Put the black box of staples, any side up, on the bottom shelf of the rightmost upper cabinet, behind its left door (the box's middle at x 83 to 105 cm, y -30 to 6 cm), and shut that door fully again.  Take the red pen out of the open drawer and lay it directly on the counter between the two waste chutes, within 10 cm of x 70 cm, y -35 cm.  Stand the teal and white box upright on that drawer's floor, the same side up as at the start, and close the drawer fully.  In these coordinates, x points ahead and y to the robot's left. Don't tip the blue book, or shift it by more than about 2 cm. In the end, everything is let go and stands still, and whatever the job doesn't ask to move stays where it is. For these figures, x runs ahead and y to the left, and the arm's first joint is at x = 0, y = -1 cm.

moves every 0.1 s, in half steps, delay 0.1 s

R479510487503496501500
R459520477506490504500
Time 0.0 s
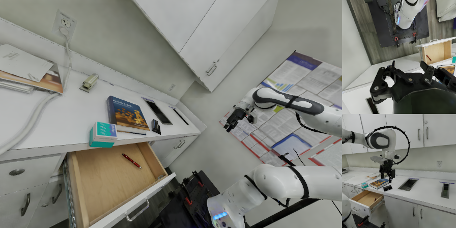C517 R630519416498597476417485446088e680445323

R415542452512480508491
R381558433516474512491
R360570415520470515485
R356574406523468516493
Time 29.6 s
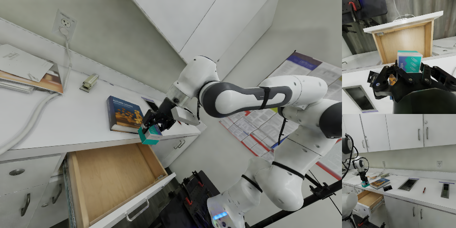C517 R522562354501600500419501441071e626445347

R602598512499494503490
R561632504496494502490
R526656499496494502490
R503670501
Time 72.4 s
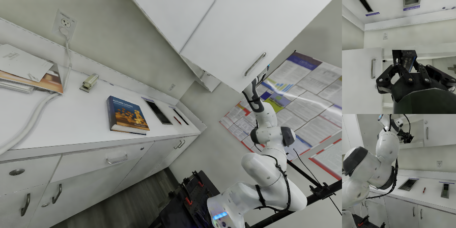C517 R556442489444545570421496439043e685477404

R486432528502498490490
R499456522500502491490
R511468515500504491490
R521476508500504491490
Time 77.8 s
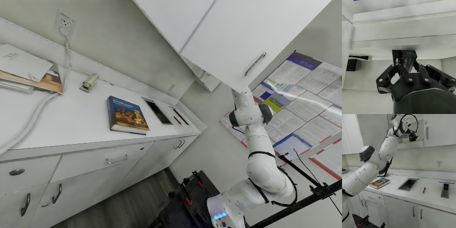C517 R524440516446551567422499437043e629476404

R506538504495504493490
R506538504495504493490
R506538504493504494490
R507538506493504494490
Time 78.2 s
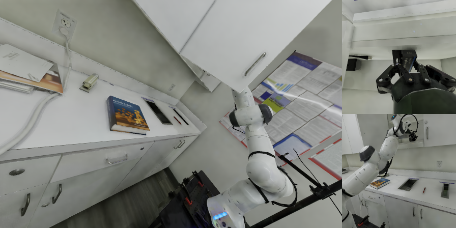C517 R524440516446551567422500437043e629476404

R507538506493504494490
R507538506493504494490
R507538506493504494490
R502538510494504496490
R498536516497504497490
R494536520
R490536526499504498490
R485534531500504500490
R482534534503504501490
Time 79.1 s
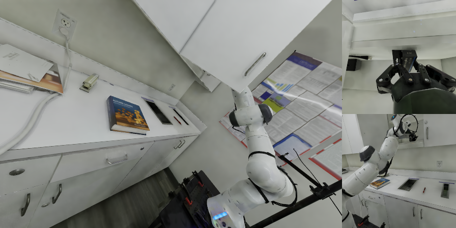C517 R524441517446551567422499438043e628477404

R485532531
R488530527
R492528521
R495526518
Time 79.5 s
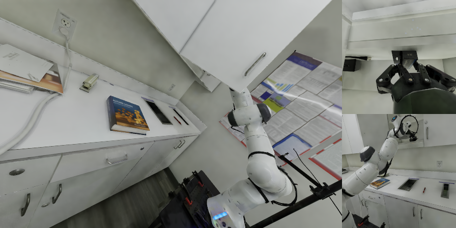C517 R522442519446550568421499438043e626478404

R497524517
R497524517
R498522514
R499520512
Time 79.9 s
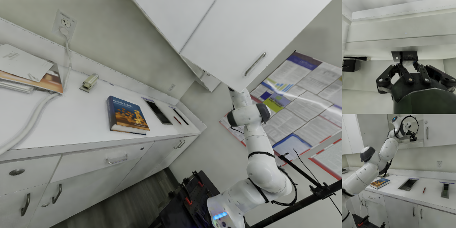C517 R522442519446549568421499438043e625478404

R500518509
R501516508
R502514505
R502512505
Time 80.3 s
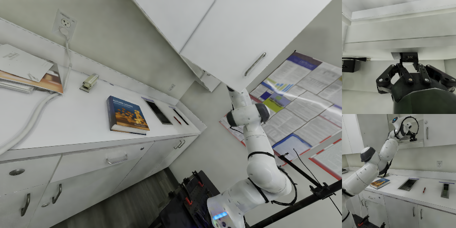C517 R521444520446549568421499438043e625479404

R502510504
R503508503
R503506503
R503506503
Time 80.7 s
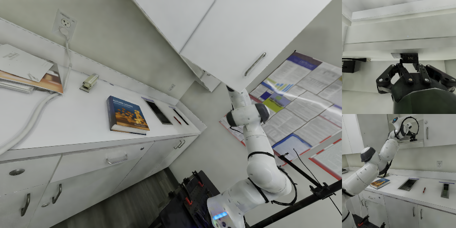C517 R521444521446549568421499438043e625479404

R503506503
R503506501
R503506501
R503506501
R503506501
R503506501
R503506501
R503506501499500498524
R503506501499500498524
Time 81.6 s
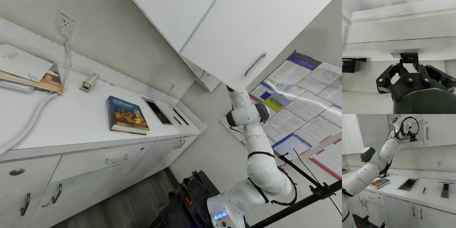C517 R521444521446549568421499438043e624479404

R503506501499500498524
R500498500500500500516
R499482492501500502507
R497478488
